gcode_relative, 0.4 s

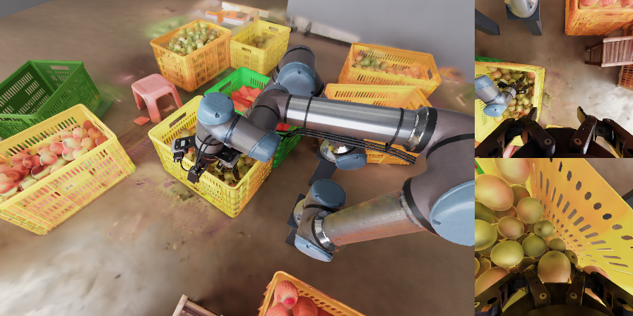R 424 77 154, -28 0 -96, -62 76 18, 69. L 398 361 591, 26 0 -97, 0 100 0, 87. Camera 106 658 1191, 29 -53 -80, -88 -48 0

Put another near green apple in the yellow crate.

T1 G91 G1 X1.8 Y-3.4 Z111.1 A-0.3 B-6.0 C-2.1 S29.1
T2 G91 G1 X0.0 Y0.0 Z0.0 A0.0 B0.0 C0.0 S87.6
